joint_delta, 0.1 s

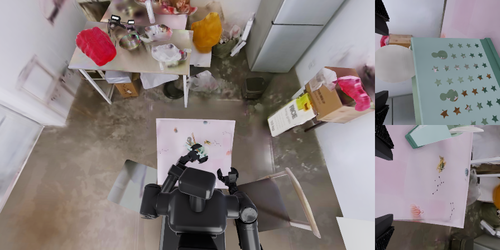R joints 58 -10 -4 -144 -5 25 2, 264 -242 605, 81 9 -59, 14 -99 4, 82. L joints 8 11 -27 -123 165 -34 37, 383 -82 657, 47 -78 -41, 87 49 7, 82. Camera 30 36 1889, 43 3 -90, 4 -100 -1

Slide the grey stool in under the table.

hold
